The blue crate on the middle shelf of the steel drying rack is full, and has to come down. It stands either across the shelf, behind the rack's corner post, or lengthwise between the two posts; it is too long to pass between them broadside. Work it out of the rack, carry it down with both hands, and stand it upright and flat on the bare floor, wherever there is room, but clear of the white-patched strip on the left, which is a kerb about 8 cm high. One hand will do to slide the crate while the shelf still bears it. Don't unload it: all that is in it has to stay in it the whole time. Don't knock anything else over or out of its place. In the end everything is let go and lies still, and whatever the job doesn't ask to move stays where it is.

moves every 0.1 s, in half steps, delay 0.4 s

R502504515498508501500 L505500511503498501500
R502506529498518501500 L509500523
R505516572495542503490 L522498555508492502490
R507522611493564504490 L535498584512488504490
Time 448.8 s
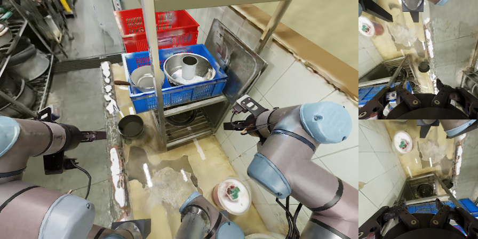C558 R560616318494588548400499491087 L420618304496590544400500490088

R509530652491586505482 L547498614518484506482
R511534681490600504482 L556498637520482506482
R509538701490608504484 L562500650522482505484
R509540713490610504484 L564502658523482507484
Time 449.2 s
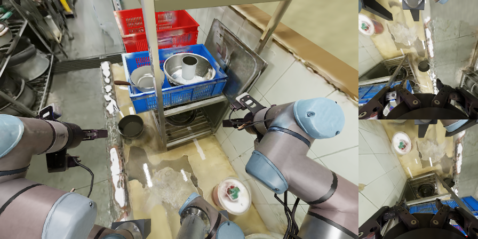C558 R560617323498589546400497502087 L422618307495589546401500488087

R508540718490608504485 L563504663522482505485
R507540721490604504486 L561506664520482506486
R507540721490598504487 L560512665520482506486
R508542718490592504488 L557516665519484505488
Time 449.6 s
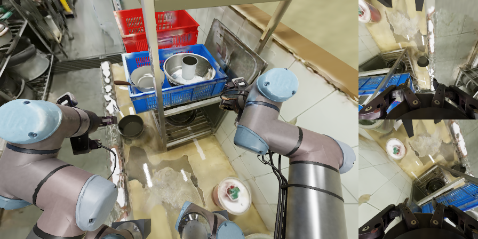C558 R562621344514591538410496542069 L428618324489585552402499481069

R507542717492582502490 L553522662518486506489
R507540714492574502490 L550526662515486505490
R507536695495558503494 L541530646511490503494
R506530677497544502494 L533534634508492502494
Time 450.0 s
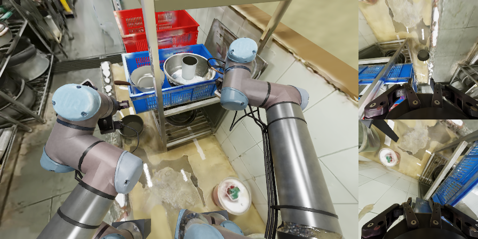C558 R563625367525593527432497573055 L434619341483580557403498474055

R505524638497528502500 L525530605506496501500
R503518604498516501500 L514526580
R501514567498508501500 L508518551
R501508539 L503510531
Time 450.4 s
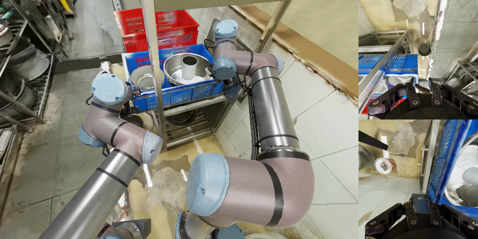C558 R565630396531594514461499592045 L441622362478576561405498469045

R499506522 L502506518
R499504510 L501502509
R499502506 L500500504
hold
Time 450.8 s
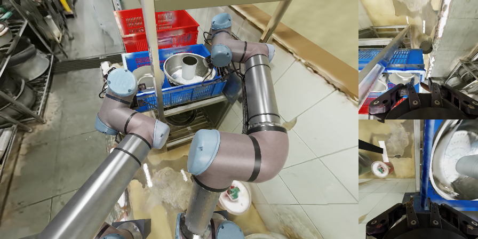C558 R565632407531594512467500594043 L442625371477575562405498468043

hold
hold
hold
hold
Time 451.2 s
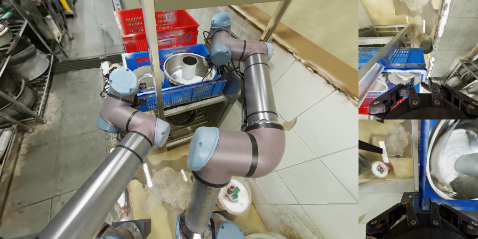C558 R565632409531594511467500594043 L442626372477575562405498468043

hold
R501516502501500497494 L494510506
R500530504501500497494 L490520513
R507556507501500497490 L481540526502498499491
R512574512501500497490 L475556539501498497491
R516574511502500499488 L472568546501498497490
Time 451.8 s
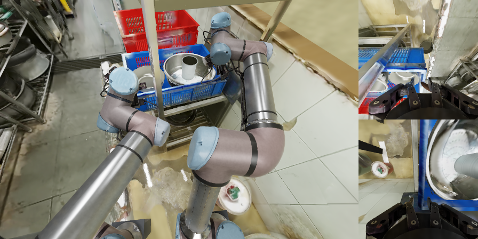C558 R565632409531594511467500594043 L442626372477575562405498468043

R518568510500500500489 L473572552
R514550508500500500475 L478564544500500500491
R509532504500500500475 L483554537500500500492
R507518503500500500474 L487538525500500500475
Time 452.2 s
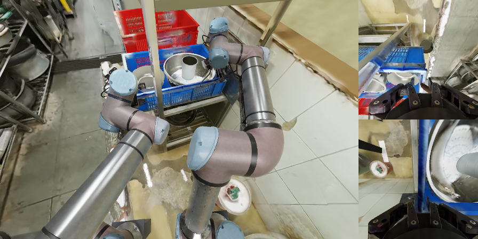C558 R565639410532594511467500594034 L440630376477574563406499467035

R504508502500500500474 L492524514500500500475
R503504501500500500488 L495514508500500500473
R503504501500500500490 L498508504498500501474
R503504501500500500490 L500504500498500501488
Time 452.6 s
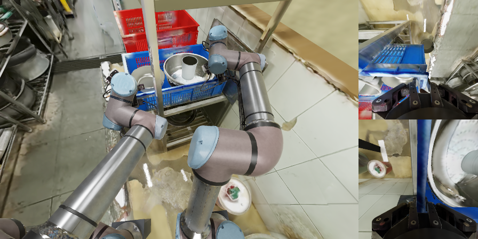C558 R567644411532594511467500594011 L438637381477574563406499467027

R503504501500500500490 L502506499498500501490
R503500501 L501502502497502499490
R501498502497500499490 L499496503497502499490
R499490506496502500490 L497490514496502500490
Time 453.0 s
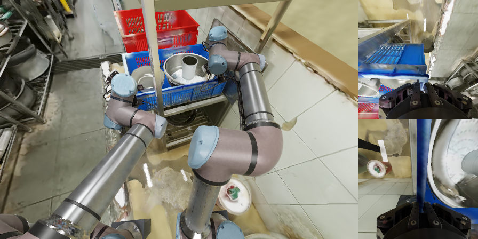C558 R567644411532594512467500594010 L437638382477574563406499467010

R495484508493504500490 L493482523493504500490
R490482506493508500490 L483478541494506499490
R485478502494512499490 L475474555496510500490
R480482487497518499490 L466478568497516499490
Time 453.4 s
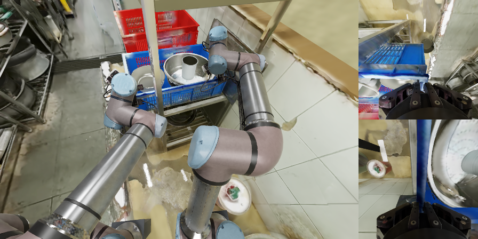C558 R567644411532594511467500594010 L437638382478575562406499467010

R478488471499522498490 L462484572500522500490
R478492453500526500490 L461488574500526500490
R476492438500528500490 L462490572502530499490
R477490425500530500490 L466490568502530499490
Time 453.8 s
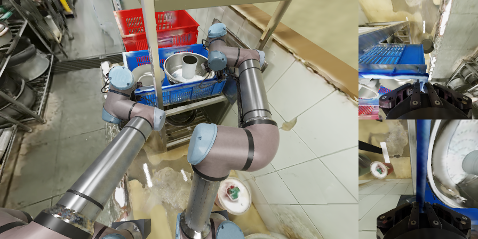C558 R566643412533594508470503595010 L435637386479577561405498469010

R477490420500530500490 L469490564502530499490
R477490418500530500490 L475490558502528499490
R476490416502528499490 L477490554503528501490
R476490416502528499490 L482490551503528501490
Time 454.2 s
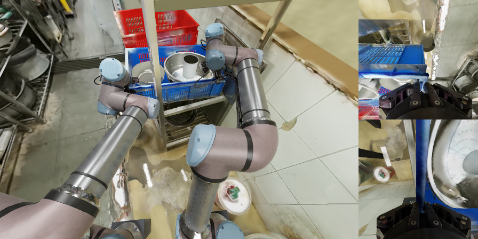C558 R563643406533594503481503598010 L430636396486577562402498481010

R476490416502528499490 L483490548503528501490
R475492417502528499490 L487492548503528501490
R473492418500528500490 L489492547502528499490
R471492419500526500490 L492492547502526499490
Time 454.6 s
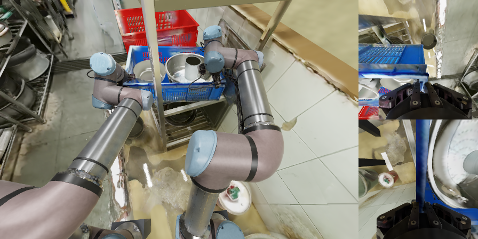C558 R560643398533594499492504600010 L427636402493578563400498491010

R470492420500526500490 L493492549502526499490
R468492421500526500490 L495492550502526499490
R466492422500528500490 L496492551502528499490
R464492423500528500490 L499492555502528499490
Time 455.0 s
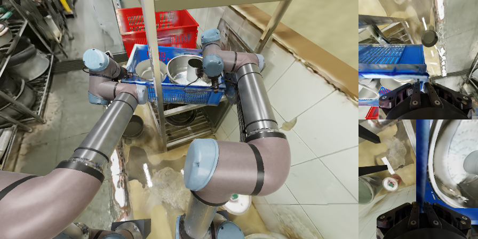C558 R557643387533594495505503600010 L425636408501578563400498505010

R461492425502528499490 L500492557502528499490
R460492428502528499490 L503492559503528501490
R457494430501530497490 L504492561503528501490
R455494434500530500490 L507492564503530501490
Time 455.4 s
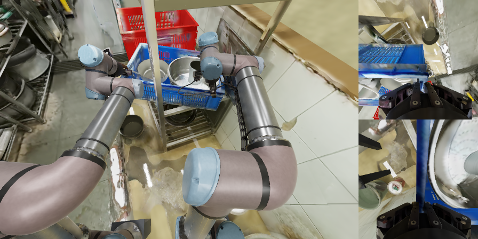C558 R553642379532594492514503599010 L425636413508578563401498514010

R453494435500530500490 L510492566502530499490
R451494439500530500490 L512492570502530499490
R449494440500530500490 L515492570502530499490
R448494443500530500490 L520490570502530499490
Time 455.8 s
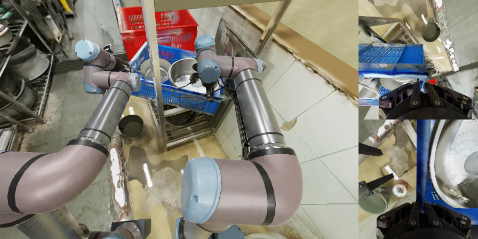C558 R549642371531594489526503597010 L425636420515578561403498526010

R449494444500530500490 L522490571502530499490
R450494449500530500490 L526490569502530499490
R451494450500530500490 L530492568503530501490
R453494454500530500490 L534492566503530501490
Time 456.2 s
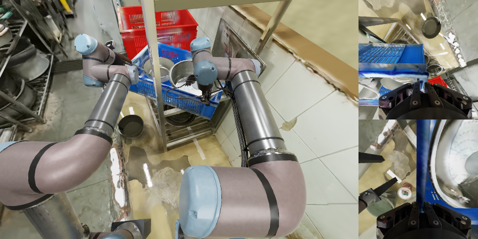C558 R542642363529594484539503592010 L427636429524578558408499539010

R454494456500530500490 L537492564503528501490
R457494456500528500490 L541492559502528499490
R459494457500528500490 L544492555502528499490
R464494457499526498490 L548492551502526499490
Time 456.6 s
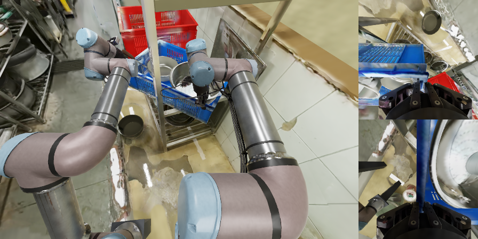C558 R537642358527594481549503587010 L430636437530577555413499549010

R468494459499526498490 L550494547502526499490
R471498461501522497490 L545498538503522498490
R475502466501520497490 L540504531503520498490
R480504472501514497490 L528510523503514498490
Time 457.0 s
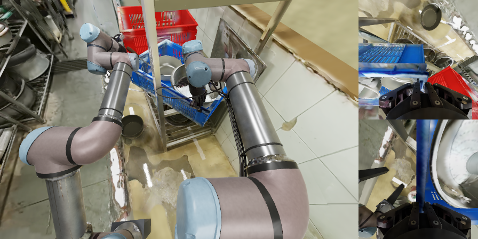C558 R531642354525594478559503581010 L434636444537577552419499559010

R486506478500510496490 L518512515502510496490
R491504485501506497490 L511510510502506496490
R495504489 L506510506
R498502492 L502510503
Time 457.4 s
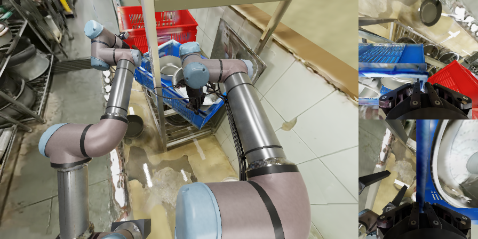C558 R528643350523594476567503574010 L440636449542577548426499567010

R499498494 L498510501
R499498494 L496506500
R499498494 L496506500
R500498496 L496506500
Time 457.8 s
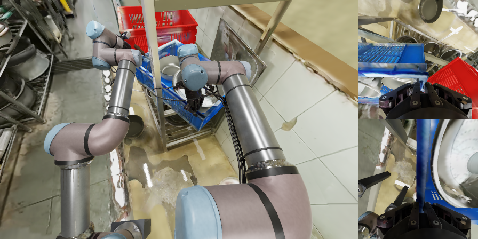C558 R526643348524594475569502572010 L442637450545575548428500569010

R500498496 L496506500
R500498496 L496506500
R500498496 L496506500
R500498496 L496506500
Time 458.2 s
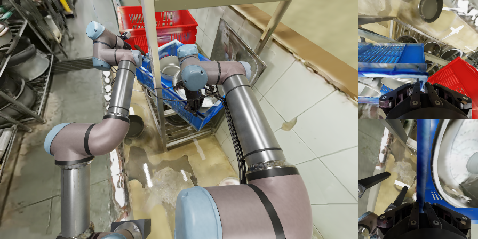C558 R526643348524594475569501572010 L442637450546575548428500570010

R500498496 L496506500
R500498496 L496506500
R500498496 L496506500
R500496496499500498527 L496504500498498501527
R500496496499500498527 L496504500498498501527
R500494496499500498527 L496502500498498501527
R500492496500500500527 L496500500498498501527
R499478498500500500515 L492488491500500500516
R500464500 L486480481
R511428507501486506500 L468452452498498501500
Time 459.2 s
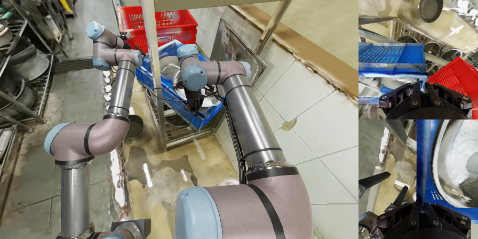C558 R526643348524594475569501572015 L442637450545575548428499569015

R522396517500474512500 L452422426498494501500
R554398537501442525500 L443404380494484501500
R580406557501414537500 L436398342491476501500
R602438571502390546500 L445416304485464502500
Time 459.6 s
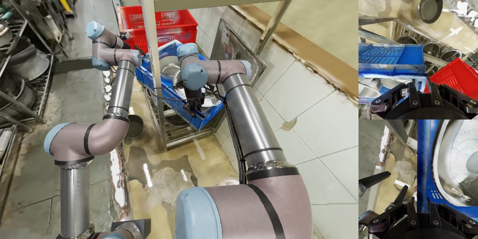C558 R526642347524594475569501572036 L441637450545576547428500569037

R618464580504374552500 L454434277483456503500
R624482588503368555505 L472460259480448505500
R628492590504362556505 L489480249477442505500
R631498591505360558506 L510492245475438506500
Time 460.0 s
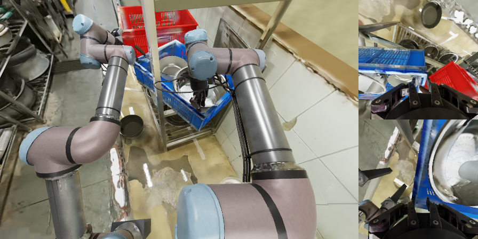C558 R533630352519596480548509587036 L433625435541577548423501564037

R635504593503358559506 L523498244475434506500
R626508587504366556500 L536500245475434506500
R618512580504376552500 L546500246475432506500
R595518563503400543500 L553500247475432506500
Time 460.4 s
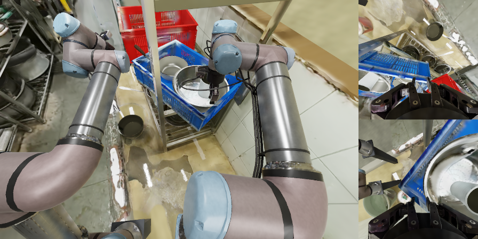C558 R547628362506599487495513599041 L430620406529582549411504545037

R572522548503424531500 L560500250473432505500
R546518528503452520500 L563498252473432505500
R524512516502474511500 L567496254474434507500
R511506507501486506500 L565496270475438506500
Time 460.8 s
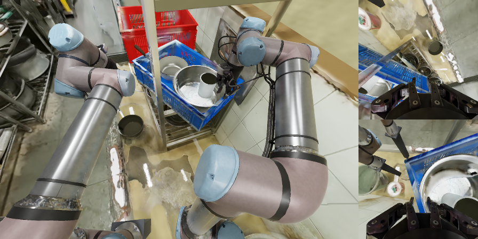C558 R560629371492599487449507586042 L434619380515587546402506521037

R505500504500494504500 L564496287478442506500
L551496330483454506500
L539498368486464504500
L525498414492478502500
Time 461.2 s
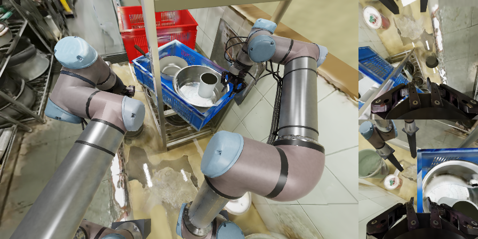C558 R567632376485598485429500570042 L443619346500593537401504489037

L512500448496486500500
L507500472498494501500
L503502486
L502502492
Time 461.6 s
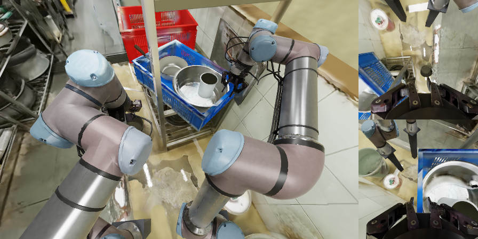C558 R567632376484598485428499569042 L449618327492595529404501471037

L501502494
L501502497
hold
hold
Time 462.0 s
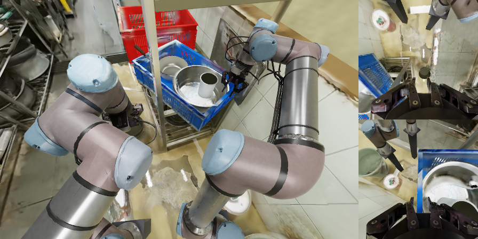C558 R567632376484598485428499569042 L450618324491595528405500468037

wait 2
R499512498501500497495
R499522498501502497495
R497542495502502499491
R493556493500502500491
R493556493500502500488
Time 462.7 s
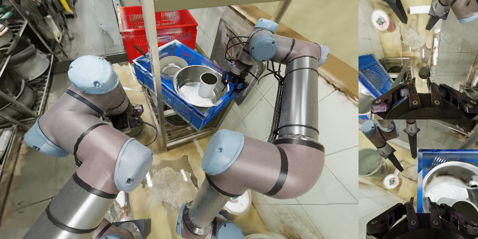C558 R567632376484598485428499569042 L450618323490595528405500468037

R493550493500502500489
R494534494500500500475
R496520498500500500476
R497508499500500500474
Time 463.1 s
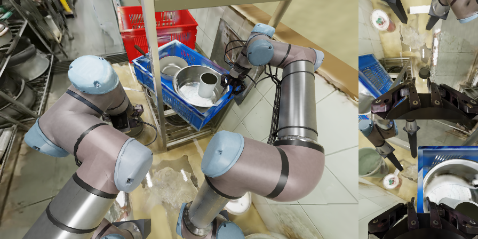C558 R567638375485598485429500570034 L450618323490595528405500468037

R497500499500500500474
R500498500500500500488
R500500500500500500490
R500494500499500498490
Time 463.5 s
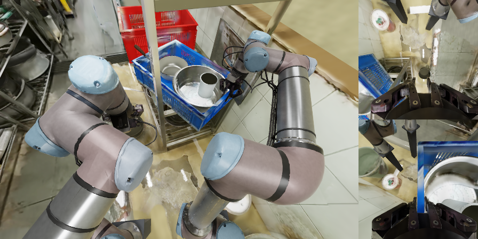C558 R566642375485598485429500570012 L450618324490595528405500468037

R499490498498500497490
R506480494496500493490
R513472490494500490490
R529472478494498490490
R542474469495498491490
R550480460496498493490
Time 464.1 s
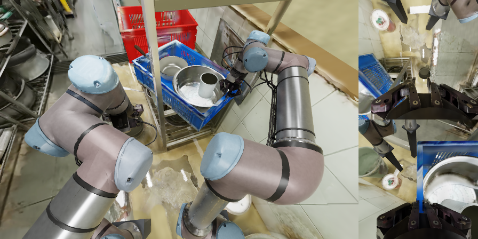C558 R566641375485598485429500570010 L450618324491595528405500468037

R559484452
R562488445
R560492442
R559494440
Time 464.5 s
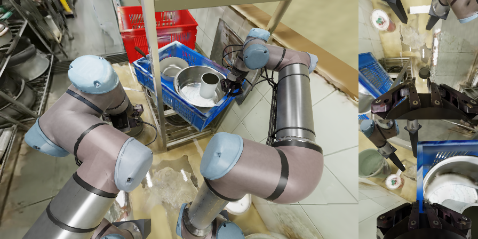C558 R568639373489598482429505570010 L450618324491595528405500468037

R558494438
R556494438502502499490
R553494434
R551494434502504499490
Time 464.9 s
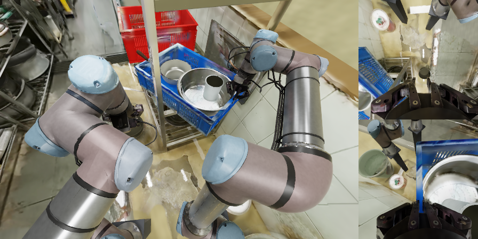C558 R576638366490598481428506569010 L450618324491595528405500468037

R548494433
R547494431
R543496429502504499490
R542496427
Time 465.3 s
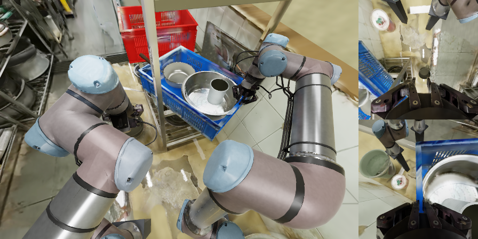C558 R581638359490598481429506570010 L450618324491595528405500468037

R540496428500506500490
R539496426
R537496426500506500490
R535496424500506500490 L509500499498492497500
